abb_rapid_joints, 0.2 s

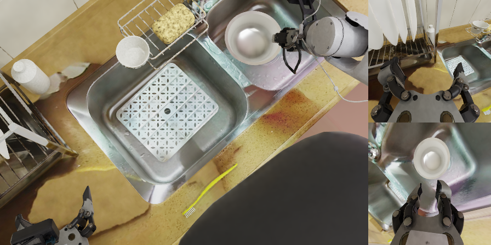R joints -86 -30 74 -96 0 35 33, 414 -418 190, 48 3 -88, -48 -83 -29, 36. L joints 127 -66 -89 -136 73 6 -13, 354 230 381, 95 -18 -27, -19 -98 -1, 121. Camera 198 35 1175, 17 -12 -98, -57 -83 0
T_ROB_R: MoveAbsJ [-85.8,-30.2,74.3,-95.7,-0.2,34.9,32.6], vmax, fine, tool0;
T_ROB_R: g_MoveTo 35.7;
T_ROB_L: MoveAbsJ [126.8,-65.7,-89.2,-136.2,73.2,6.3,-12.5], vmax, fine, tool0;
T_ROB_L: g_MoveTo 120.6;

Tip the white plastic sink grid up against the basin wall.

T_ROB_R: MoveAbsJ [-86.7,-28.8,72.6,-100.9,-2.3,34.7,33.0], vmax, fine, tool0;
T_ROB_R: g_MoveTo 36.3;
